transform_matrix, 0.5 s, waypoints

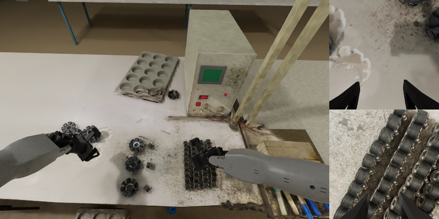R 483 -104 77, 31 17 -93, 46 -89 -1, 39. L 518 410 106, 28 -25 -93, -67 -74 0, 55. Base. Camera 155 59 861, 65 0 -76, 1 -100 0
right matrix: 0.832 0.459 0.311 0.483 0.426 -0.888 0.171 -0.104 0.355 -0.009 -0.935 0.077; gripper: 0.039
left matrix: 0.688 -0.671 0.278 0.518 -0.622 -0.742 -0.249 0.410 0.373 -0.001 -0.928 0.106; gripper: 0.055
base: 0.000 0.000 0.000

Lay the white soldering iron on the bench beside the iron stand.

right matrix: 0.914 0.192 0.356 0.397 0.174 -0.981 0.081 -0.281 0.365 -0.012 -0.931 0.089; gripper: 0.040
left matrix: 0.688 -0.671 0.277 0.519 -0.623 -0.741 -0.248 0.410 0.372 -0.002 -0.928 0.106
base: 0.000 0.000 0.001
